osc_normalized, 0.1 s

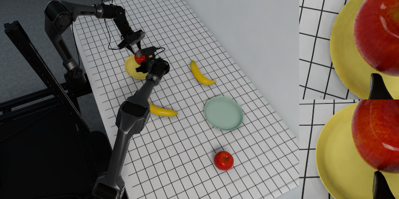R 342 209 91, -5 72 -70, 100 1 -7, 35. L 330 309 108, 27 -28 -92, -95 -21 -21, 34. Camera 100 -429 918, 19 46 -86, 92 -38 0

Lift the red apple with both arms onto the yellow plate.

[0.000, 0.004, -0.057, 0.000, -0.005, -0.001, 0.32, 0.002, 0.004, -0.057, -0.003, -0.004, 0.001, 0.33]
